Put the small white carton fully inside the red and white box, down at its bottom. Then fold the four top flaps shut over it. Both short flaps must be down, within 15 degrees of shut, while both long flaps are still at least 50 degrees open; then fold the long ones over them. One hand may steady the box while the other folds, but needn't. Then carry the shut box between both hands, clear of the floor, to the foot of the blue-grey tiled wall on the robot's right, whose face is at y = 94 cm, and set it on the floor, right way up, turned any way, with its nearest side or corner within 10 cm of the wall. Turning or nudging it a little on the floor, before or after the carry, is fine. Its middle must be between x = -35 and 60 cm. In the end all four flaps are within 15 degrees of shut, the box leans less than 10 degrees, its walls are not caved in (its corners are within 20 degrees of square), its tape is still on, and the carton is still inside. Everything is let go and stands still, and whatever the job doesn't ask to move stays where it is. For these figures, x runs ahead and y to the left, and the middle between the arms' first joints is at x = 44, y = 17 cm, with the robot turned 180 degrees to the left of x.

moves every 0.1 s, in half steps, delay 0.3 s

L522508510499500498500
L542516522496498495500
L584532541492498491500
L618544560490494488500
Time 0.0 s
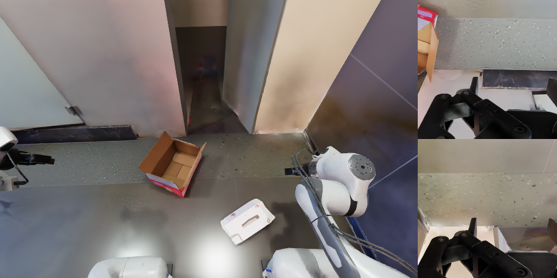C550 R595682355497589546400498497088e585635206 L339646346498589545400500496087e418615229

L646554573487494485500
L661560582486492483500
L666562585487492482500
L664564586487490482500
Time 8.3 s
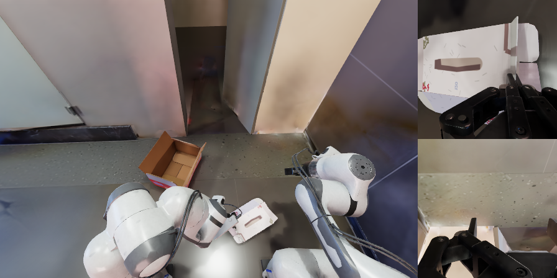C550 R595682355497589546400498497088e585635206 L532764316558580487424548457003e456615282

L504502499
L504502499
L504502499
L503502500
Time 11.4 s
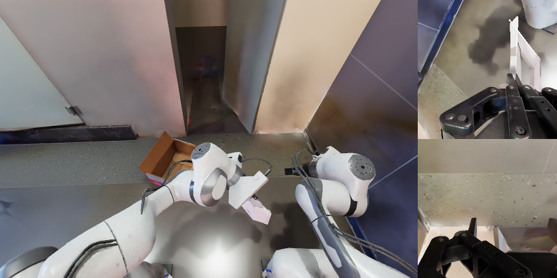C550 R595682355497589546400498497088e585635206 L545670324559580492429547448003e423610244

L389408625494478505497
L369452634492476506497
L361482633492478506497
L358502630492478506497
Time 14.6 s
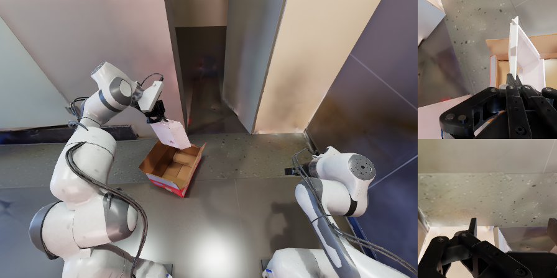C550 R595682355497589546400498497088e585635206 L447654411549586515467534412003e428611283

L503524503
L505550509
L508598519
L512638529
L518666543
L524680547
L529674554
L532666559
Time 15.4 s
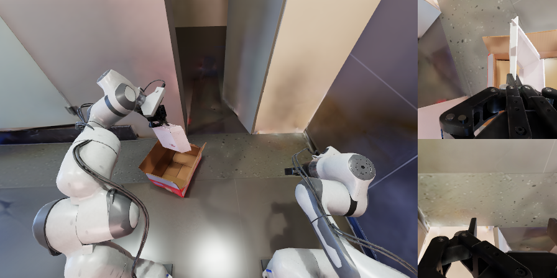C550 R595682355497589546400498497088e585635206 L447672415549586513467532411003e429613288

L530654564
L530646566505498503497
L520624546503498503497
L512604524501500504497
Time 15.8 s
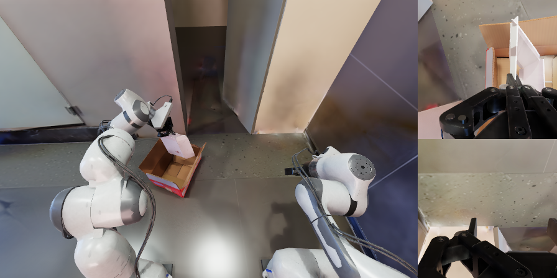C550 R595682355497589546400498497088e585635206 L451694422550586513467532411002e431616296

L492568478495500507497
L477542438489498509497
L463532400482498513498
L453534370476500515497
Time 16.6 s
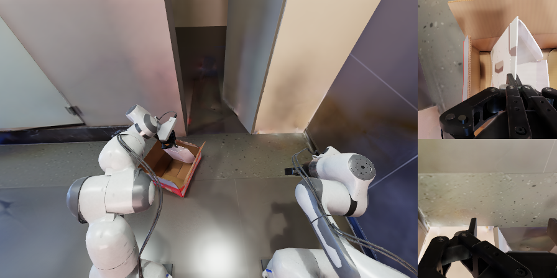C550 R595682355497589546400498497088e585635206 L447717414546589501465520408002e432619302

L474618394465498524497
L480624417472498526497
L487620441479498525497
L488616461486500527497
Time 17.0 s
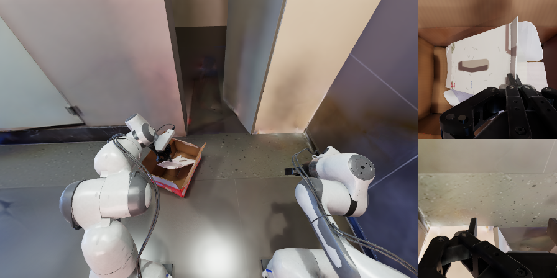C550 R595682355497589546400498497088e585635206 L440731396539591484464499407002e431618301

L489606475493500526497
L490598485496500527498
L491584489499500524497
L491574489501500523497
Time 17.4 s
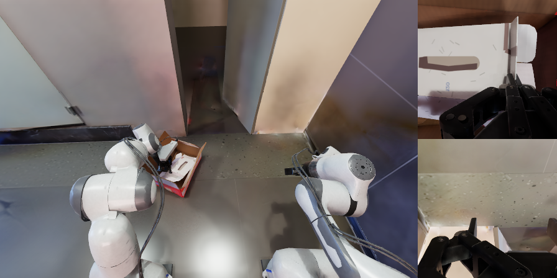C550 R595682355497589546400498497088e585635206 L439748389532591475464487408002e434622306

L491550492503500519497
L492530494502500514497
L489492499503500513517
L484462506503500510517
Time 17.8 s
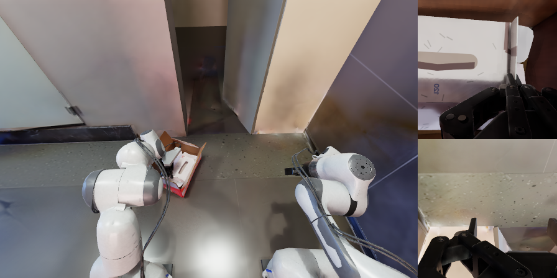C550 R595682355497589546400498497088e585635206 L439759388526593473465483408002e436625310

L487422522506500513515
L490390529507500512506
L512358542513500518500
L530342551518500521500
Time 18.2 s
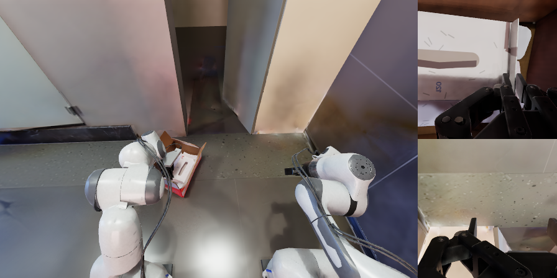C550 R595682355497589546400498497088e585635206 L437758390524594474465483408020e436625310

L541332555522502526496
L545330554523502528495
L535338544526500528485
L522346536526498528490
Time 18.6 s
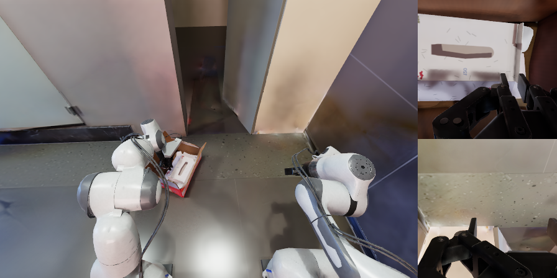C550 R595682355497589546400498497088e585635206 L440737399518597482465489407020e436621304

L510378521522498526485
L503404510518498521495
L500444500510498515500
L498474494506496510500
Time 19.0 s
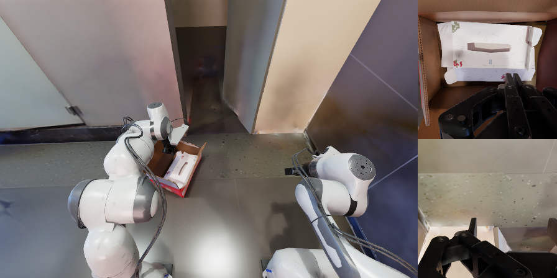C550 R595682355497589546400498497088e585635206 L445714408506600495464498407004e437616296

L495492491502496509500
L495498491501496507500
L498498491501498507500
L499498490501498507500
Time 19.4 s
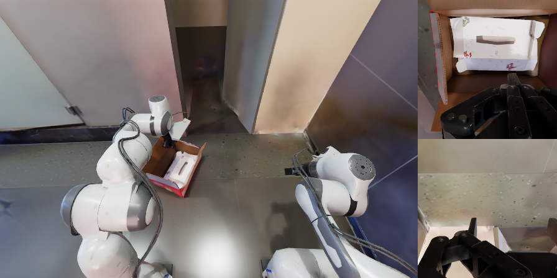C550 R595682355497589546400498497088e585635206 L445707409503600499464500407000e436615292

L501498492502498506500
L502498490
L501498492
L499498493
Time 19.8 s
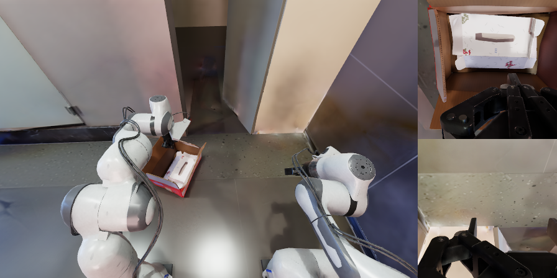C550 R595682355497589546400498497088e585635206 L445707409500600499465500406000e436615292

L497498497
hold
hold
L501502504
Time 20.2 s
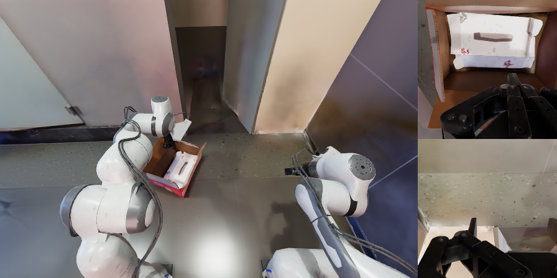C550 R595682355497589546400498497088e585635206 L445707407499600499465499406000e436614291

L501504507
L502502506
L501502504
L501502504
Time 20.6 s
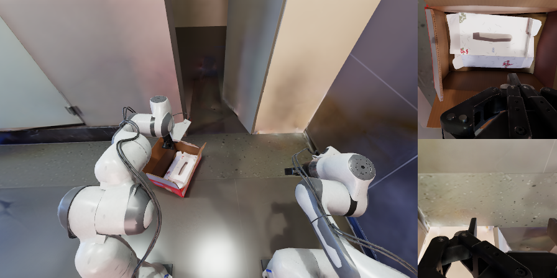C550 R595682355497589546400498497088e585635206 L445707407500600500466500406000e436614290

hold
hold
hold
L493504480
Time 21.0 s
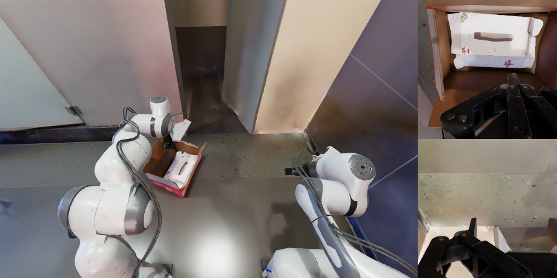C550 R595682355497589546400498497088e585635206 L445707407500600500465500406000e435613289

L484508456
L466512411
L454512371
L443510336
L436510313503498495500
L437512310506498495500
L439514313508498494500
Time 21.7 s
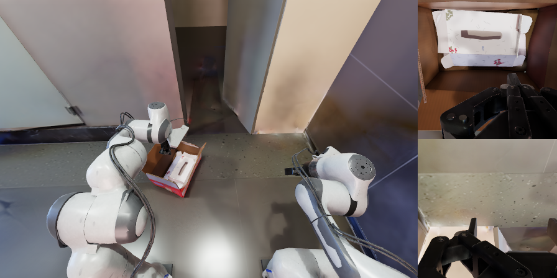C550 R595682355497589546400498497088e585635206 L439710395497600499464498407000e431611280

L456542351508498494500
L471570391508498494500
L492590450505498496500
L502602496
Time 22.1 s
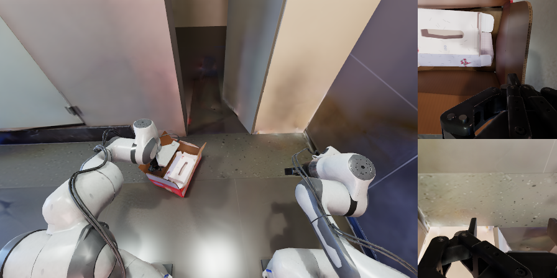C550 R595682355497589546400498497088e585635206 L430714371498600500464499407000e422609261

L515576552
L525550594
L535540619
L540538631
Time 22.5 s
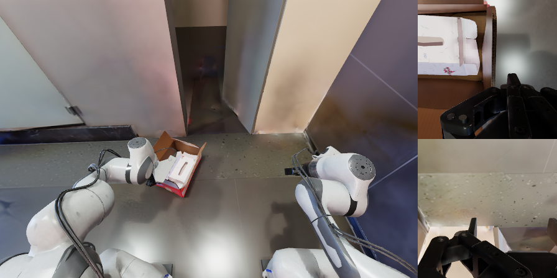C550 R595682355497589546400498497088e585635206 L430727364500600503464503407000e420609257

L535550622
L528564607
L518570587
L513570568
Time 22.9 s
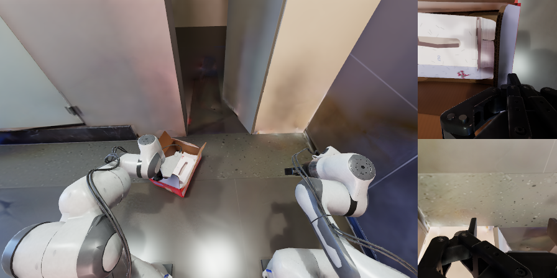C550 R595682355497589546400498497088e585635206 L435732378500600503465503406000e426609272

L507560549
L505550537
L511518541
L514488548
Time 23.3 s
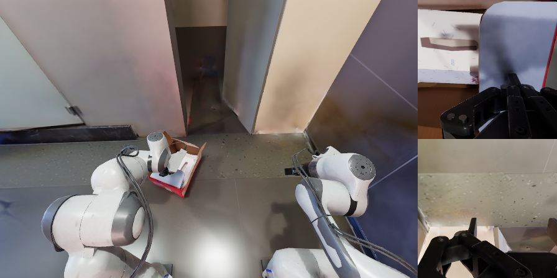C550 R595682355497589546400498497088e585635206 L437742387499600502465502406000e433612285

R477506507497502503494 L526448577
R452514512493504504494 L536420598
R403528524488510507484 L547396618496500495500
R364540534481514511489 L553382631495500497500
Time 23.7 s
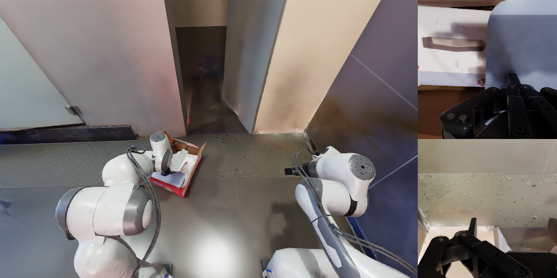C550 R595682355497589546400498497087e585635206 L438743392498600504465503406000e435614290

R333548544478518514479 L559384644492498496500
R321550554476518515488 L561392653492498496500
R314550562474520516476 L565426667490496498500
R311550565472520516485 L570460679492498499500
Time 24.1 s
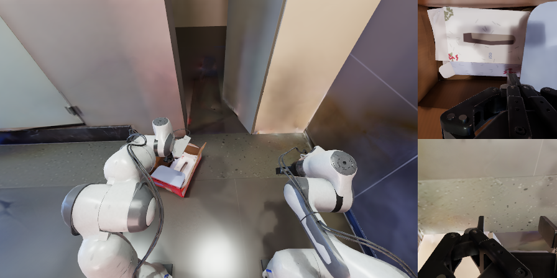C550 R579687357495591540400494501070e585630211 L444725408499600506464505407000e438616295

R308552567472522516475 L564506669492498499500
R307552569470522517482 L558540655490498498500
R302554570471522519478 L535580601490496498500
R301554568471522519486 L518604555490496495500
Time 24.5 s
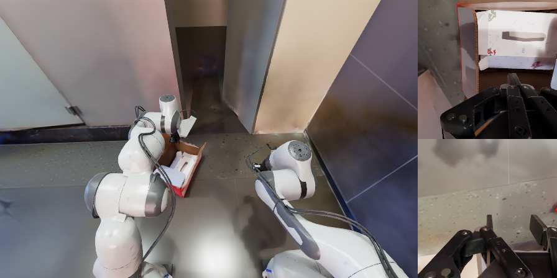C550 R553694362493595530401489511043e584619227 L453713430499600506464505407000e443625307

R300556567471520519476 L501606507492496494500
R297558566471520519484 L495594481495496494500
R304576566474520519481 L489578462498498491500
R313592566476518518486 L487570448498498491500
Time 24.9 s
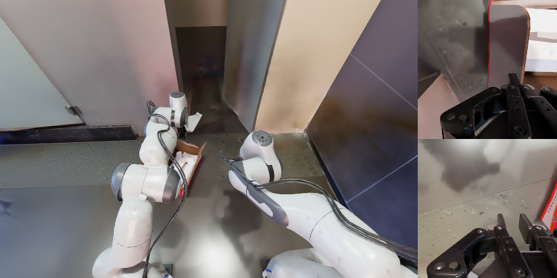C550 R526702369489597519404484522020e579611250 L456726440497600503464501407000e448636320

R341614563482514513494 L492564444498500491500
R364630559488510507500 L496558443497500490500
R397616548494506505500 L503548453498502491500
R420598539495504504500 L506542464498502491500
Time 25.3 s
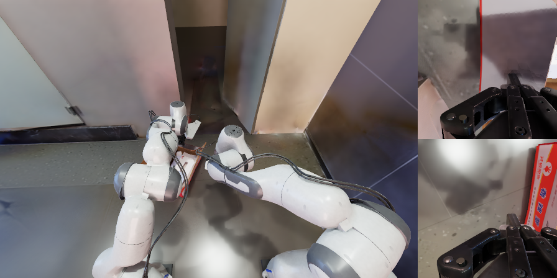C550 R500713376482598510407480531000e574610275 L453739437496600503466501406000e448637321

R447556527 L508526475498502491500
R467522520 L510512481498502491500
R479500515 L510504487498504491500
R486492512 L510504487498504491500
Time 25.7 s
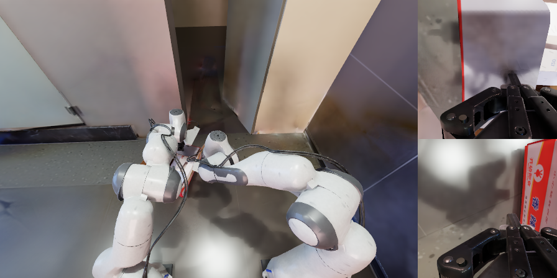C550 R488731381481598506408480533000e570614294 L452746432496600503466501406000e448636319

R490492506 L510504487498502491500
R494496502 L510504487498502491500
L508504488498502491500
L505504490
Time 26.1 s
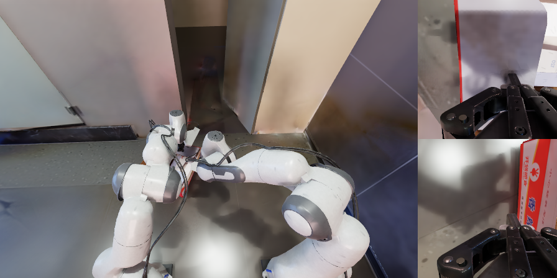C550 R486730383480598507408479533000e569616297 L452746432497600503466501406000e448636319

R501504502 L502504496
hold
hold
hold
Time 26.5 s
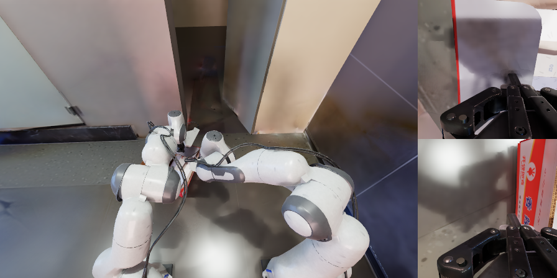C550 R486730383480598507408479534000e569616297 L453746431500600502465502406000e448635319

hold
hold
hold
hold
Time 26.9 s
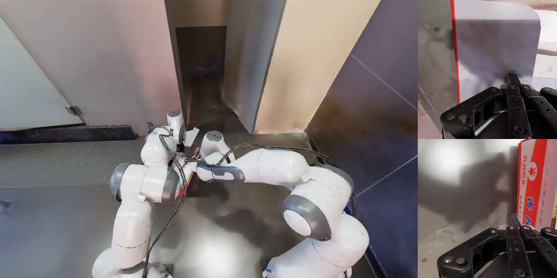C550 R486731383480598507408479534000e569616298 L453746431501600502465502406000e447635319

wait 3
L486486499502502496500
L471468496502502490500
L443432491508504478500
L419398487510506468500
L401360482515508459500
L392338474517510455500
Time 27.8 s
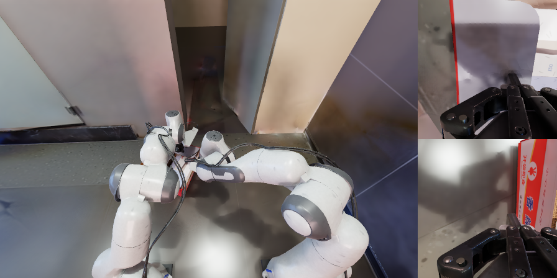C550 R486731383480598507408479534000e569616298 L451745431505600502464504407000e444633317

R478494508 L382342466517512449500
R455488517 L378356464517514446500
R422480529 L366398472518516443500
R401476534 L357434482519516442500
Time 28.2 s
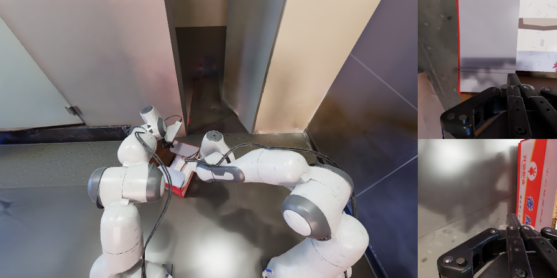C550 R485730383480598507408479534000e568616298 L433727430526596510464519409000e433627313

R386490541 L368476496517516446500
R380506547 L386502510515514453500
R384534548494502500500 L432546518511512470500
R387554549494502500500 L472576523506512482500
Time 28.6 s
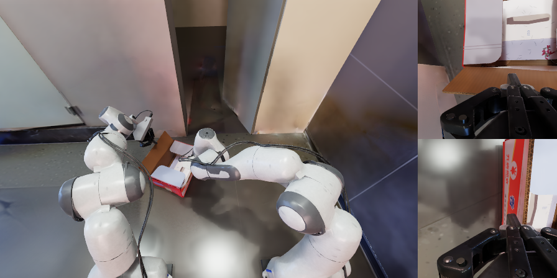C550 R473727387480598509408478533000e565620304 L410715424554583516468538413000e420625309

R404570544494502500500 L504580523504510492500
R417576538496502498500 L518568521500508497500
R442574531 L526530515
R460568524 L531498508
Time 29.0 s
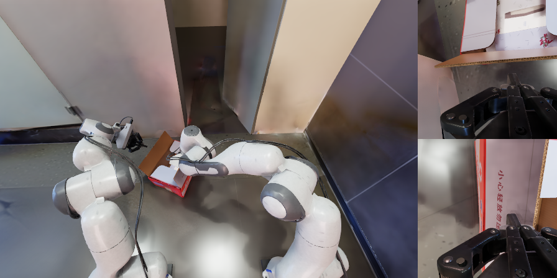C550 R457732393480597509408478532000e557629313 L401726424565574518471546416000e412631314

R474552516 L553470497
R485540513 L574456485
R501510520 L593458471
R516484531 L604462459
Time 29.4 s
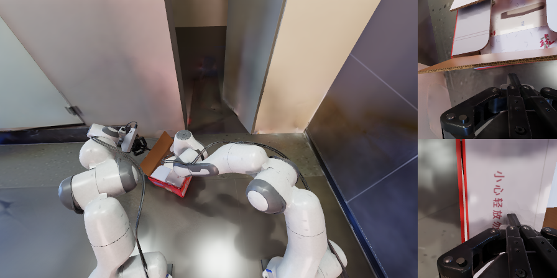C550 R451744395481598507408480533000e551638319 L405731425567573516470546417000e412633316

R543464545 L609480453
R562446555 L608500448
R597448531 L598520452498494501500
R622454499 L588534455498494501500
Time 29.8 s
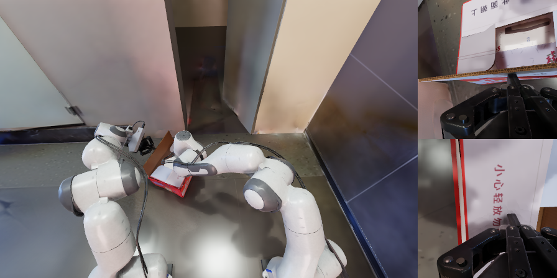C550 R452745399481598508408479534000e551640321 L419729422567573516467548418000e417628312

R631476460493498501500 L567542465
R630496434493496501500 L551546473
R589536435 L531542481
R553572445 L518538490
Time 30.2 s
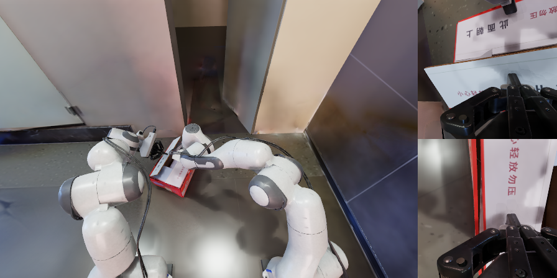C550 R466740407482598509409480535000e556636321 L434735415567573516469546417000e422624309

R521584459 L507532499
R504582473 L502530506
R500554487 L490502516
R498526494 L478476521
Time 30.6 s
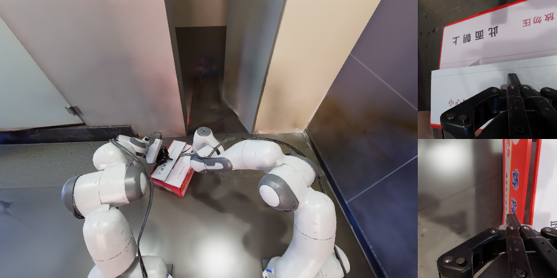C550 R476748401482598507408481535000e561632319 L438743412567573516470546416000e423624309

R499506498 L452458530
R500494500 L426440539
R500492500 L391446550
R502492499 L366458552
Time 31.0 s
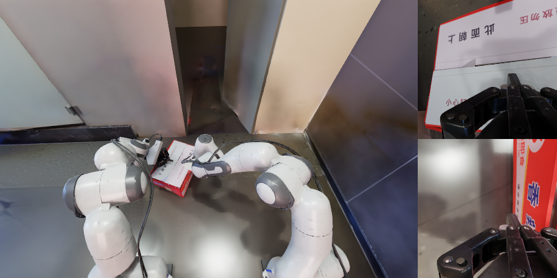C550 R476756399481598506409481535000e560634321 L437743412566573517470547417000e423625310

R503492497 L381500548496504501500
R505494496 L404540542493504501500
R506494495 L452582530493506501500
R506496495 L487606522494508502500
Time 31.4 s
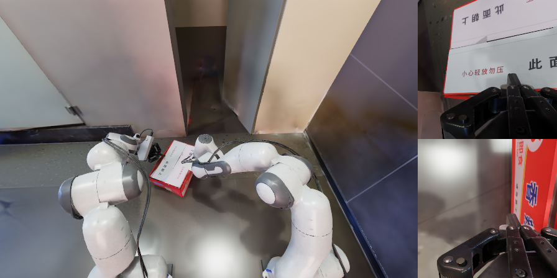C550 R476756399481598506408480534000e560634321 L421736418566572521472550418000e419627312

R505496493 L505598519496508501500
R503498495 L508580522498506501500
L503544526
L496516527
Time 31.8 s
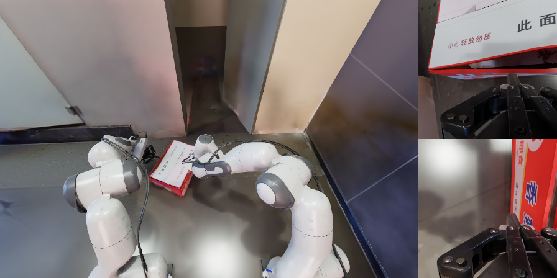C550 R476755399481598507408479533000e560634321 L416751419566573517471546416000e415634318

L493496526
L493488526
L494488524
L494490521
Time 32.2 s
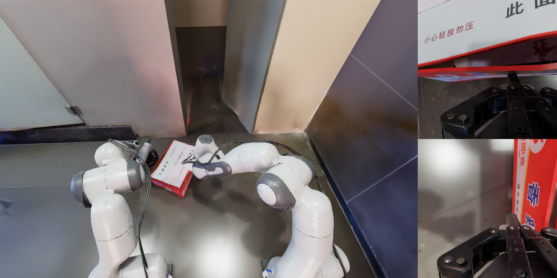C550 R477755399481598507408480534000e560633320 L417758419567573516470546416000e415638322

L496494517
L496498511
L498502504
L498504501
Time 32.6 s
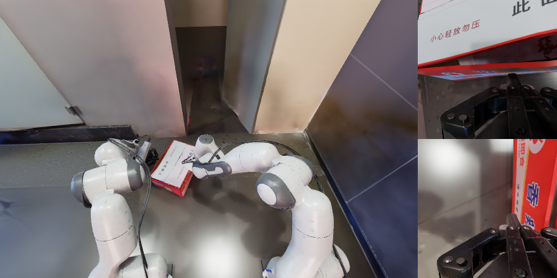C550 R476755399481598507408479534000e560633320 L416756421566573517470547417000e415638322

L499504498
hold
hold
hold
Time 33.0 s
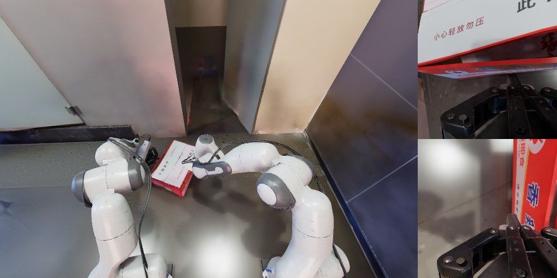C550 R476755399481598507408479534000e560633320 L416756422566573517469547417000e415639323

hold
hold
hold
L502498499
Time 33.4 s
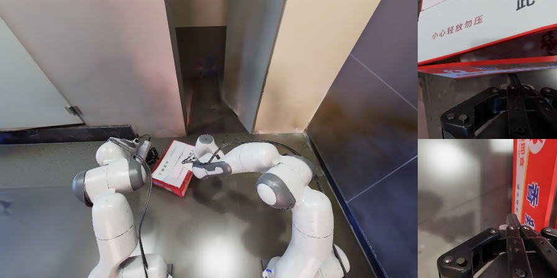C550 R476755399480598507408479534000e560634320 L416756422566573517469547417000e416639323

L502498499
R479500510 L518496493
R462500517 L534496487
R446498522 L550494482
R435500526 L559492474
R450480521 L549466474
R459456519 L544438471
R463418515 L551402470
R469384510 L558372467
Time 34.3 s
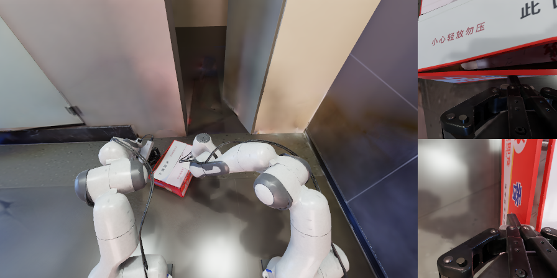C550 R472754401480598507408479533000e558635321 L419757422565574517469546417000e417638322

R509380495501508502500 L600376457496508495500
R547384478503508503500 L641390444495514494500
R595418464501510504500 L689426432494518492500
R628448453501512504500 L724460424491520492500
